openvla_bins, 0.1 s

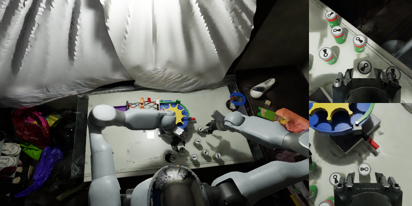R 326 168 1195, -26 25 93, 64 -68 36, 53. L 174 293 1164, 38 69 62, -65 67 -35, 54. Camera 1230, 0 -46 -89

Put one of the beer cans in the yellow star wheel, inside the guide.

128 128 128 128 128 128 133 128 129 130 129 128 128 134
